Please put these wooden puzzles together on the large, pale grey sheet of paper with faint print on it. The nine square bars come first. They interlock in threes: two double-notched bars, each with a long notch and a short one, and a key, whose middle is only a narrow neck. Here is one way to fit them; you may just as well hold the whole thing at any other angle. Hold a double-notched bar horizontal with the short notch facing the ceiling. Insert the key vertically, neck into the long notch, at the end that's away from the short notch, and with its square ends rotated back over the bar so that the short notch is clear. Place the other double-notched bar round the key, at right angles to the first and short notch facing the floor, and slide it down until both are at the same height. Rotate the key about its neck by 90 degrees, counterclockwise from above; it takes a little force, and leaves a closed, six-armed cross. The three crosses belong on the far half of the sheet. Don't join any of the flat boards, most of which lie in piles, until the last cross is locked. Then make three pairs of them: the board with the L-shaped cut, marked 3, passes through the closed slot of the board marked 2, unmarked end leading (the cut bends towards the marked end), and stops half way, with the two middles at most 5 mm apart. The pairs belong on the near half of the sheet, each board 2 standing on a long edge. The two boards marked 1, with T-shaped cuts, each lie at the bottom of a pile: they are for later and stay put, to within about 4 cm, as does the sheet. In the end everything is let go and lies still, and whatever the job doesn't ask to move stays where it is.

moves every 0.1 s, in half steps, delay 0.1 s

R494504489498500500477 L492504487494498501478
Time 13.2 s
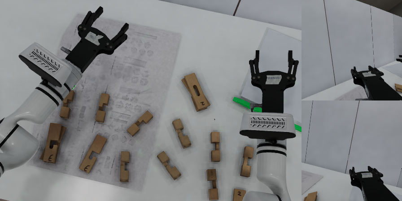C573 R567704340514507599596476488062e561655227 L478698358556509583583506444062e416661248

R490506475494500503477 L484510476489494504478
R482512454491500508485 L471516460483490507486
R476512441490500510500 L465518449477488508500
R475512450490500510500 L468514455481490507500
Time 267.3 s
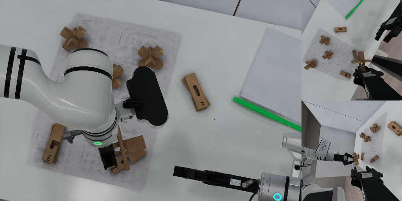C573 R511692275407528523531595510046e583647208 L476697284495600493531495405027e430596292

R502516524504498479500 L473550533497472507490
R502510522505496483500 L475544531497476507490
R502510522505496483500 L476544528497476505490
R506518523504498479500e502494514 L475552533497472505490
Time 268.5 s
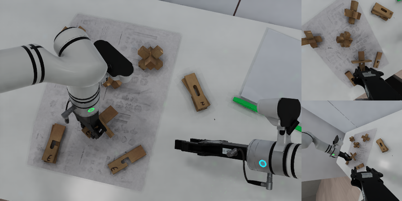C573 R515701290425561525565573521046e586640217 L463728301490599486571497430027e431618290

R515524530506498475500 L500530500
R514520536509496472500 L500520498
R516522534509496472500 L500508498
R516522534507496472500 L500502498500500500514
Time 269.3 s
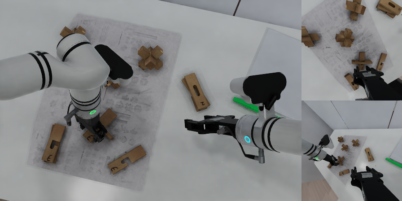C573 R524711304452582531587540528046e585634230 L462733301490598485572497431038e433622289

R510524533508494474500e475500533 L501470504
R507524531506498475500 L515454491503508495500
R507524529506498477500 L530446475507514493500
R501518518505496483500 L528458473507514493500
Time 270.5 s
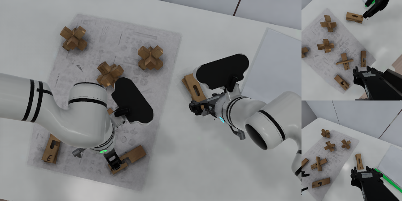C573 R530722318484591538594503533046e573633243 L475725286499600498555499417045e430614291

R499510504 L515506479504508497500
R501508504499500496500 L511504484502506498500
R500510502 L507508491
R496510501 L502514498
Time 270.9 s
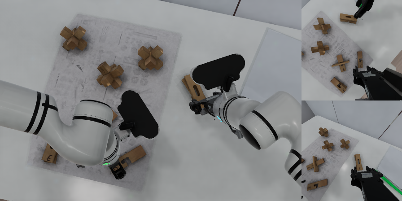C573 R530724319486591539594500534046e571634244 L477726282500600500551500414045e432616291

R498512500 L500516500
R498510502 L500516498
R498508502 L500510498
R498504500
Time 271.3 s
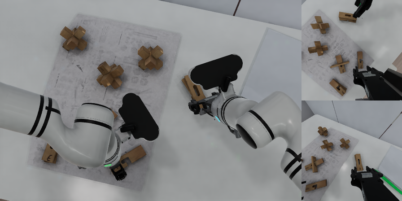C573 R530725320487591539594500534046e570634244 L477729282500600500551500414045e432618291

hold
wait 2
R498514500 L500514500
R496524503 L500524500
R498526502 L500526498
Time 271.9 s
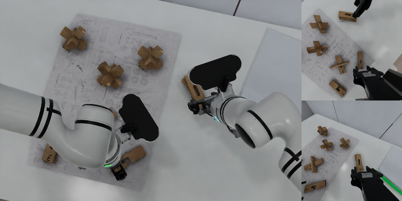C573 R529727320486591539594499534046e569635245 L477731282500600500551500414045e433619290

R500516502 L502516498
R500512502 L500512498
R499514504 L500514500
R498516502 L500516500
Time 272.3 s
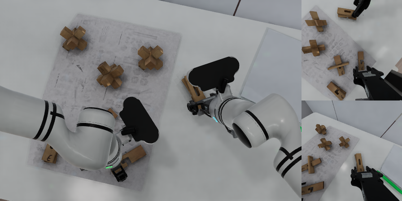C573 R529731321486591539594499534046e567637245 L477734282500600500551500414045e433621289

R498514502 L500512500
R500512502 L500510500
R498510502 L500510500
R500508502 L500508498
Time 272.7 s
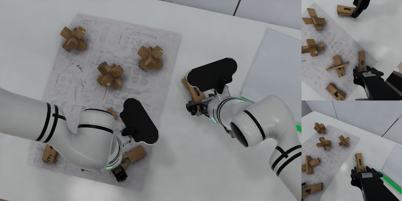C573 R529733321486591539594500534046e565638245 L477737282500600500551500414045e434623289

R498506500 L500506498
R500502500500498500460 L500502500500502500460
R500500500500498500460 L500500500500502500460
R502500502500500500465 L500500500500500500467
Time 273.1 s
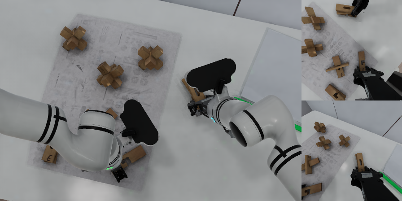C573 R529734321486591539594500535031e564638245 L477738282500600500551500414030e434624289

R502500502500500500473 L500500500500500500474
R502500500500500500473 L500500500500500500474
R500500500500500500473 L500500500500500500474
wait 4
R500484500 L500492500
R500468500 L500486500
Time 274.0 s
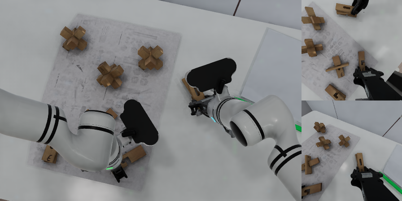C573 R529734321486591538594500535027e565638245 L477738281500600500551500414027e434623289

R490448490500502512490 L500474502
R478438477498504525490 L501466504
R474446466495506531490 L497450505500504502490
R470456465494506536490 L489438504499506504490
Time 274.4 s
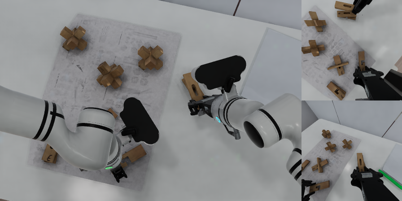C573 R526724318476590537594511532027e572635242 L477732281500600499550500414027e433620290

R469464461494508538490 L485434505497508505490
R473466462494510538490 L481434505497510507490
R471468462494508538490 L479434506497512509490
R473470464494508538490 L477434506495514509490
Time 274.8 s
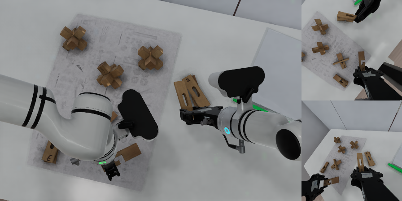C573 R518717309455582534589538527027e579638233 L474720281495600496544499410027e431611292

R473474462494510538490 L475434506495514509490
R473476462492510538490 L475434506495512509490
R471476460492508538490 L479434506496514511490
R471476462492508538490 L481432507496514511490
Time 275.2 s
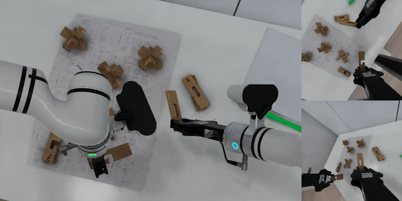C573 R512711302436569534576561520027e581643223 L468707280488599493535497406027e431602293

R471478460492510538490 L491438508495512509490
R471478460492510538490 L499444506497512507490
R471478460492508538490 L515464505499506504490
R471478462490508538490 L525482504
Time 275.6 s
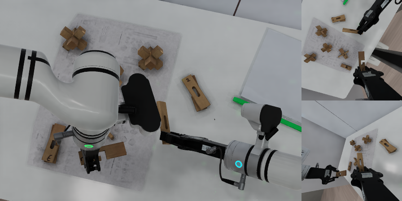C573 R506706293421551535558581513027e579649213 L467695281481598491527496404027e433596292

R471478460490510538490 L523494502
R473480462492510534490e462532458 L516498497
R484488476494506521490 L510498498
R485488484497504519490 L506498497
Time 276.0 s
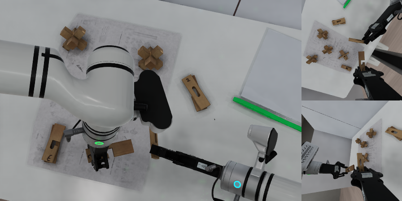C573 R500701286413533537537593506027e573655205 L471694282481598491527496404027e437595292

R485486484497504521490
R486490480495504519490
R489492486496504515490
R492494491498504511490
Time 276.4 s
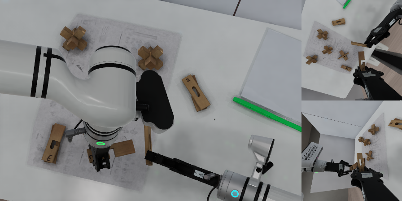C573 R497699282410522538525597503027e569658202 L471694281481598491526496404027e437595292

R494494491497502509490
R494492491498502511490
R492494491498502511490
R492494489498504511490
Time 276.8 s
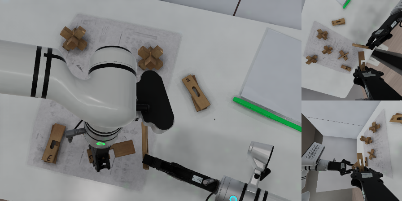C573 R496698280409517539519598501027e567659201 L471694281481598491526496404027e437595292

R495494493499504508490
R497498496
hold
hold
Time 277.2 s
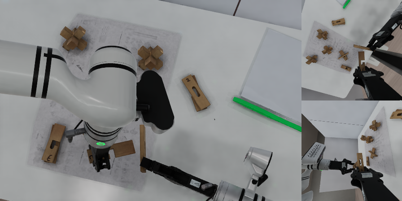C573 R495697279409513540515599501027e566660199 L471694281481598491526496404027e437595292

hold
L509500503494496499490
L519500503487492498490
L519500503492494499490
L514498498496500501490
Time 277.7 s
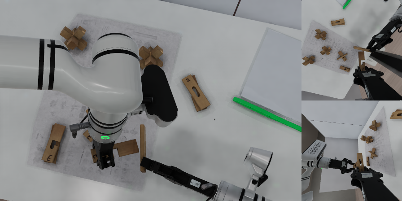C573 R495697279410513541514599501027e565660199 L473694282482597486529491405027e438597292

L510496496
L508496499
L504498497501500496490
L501500496501500492490
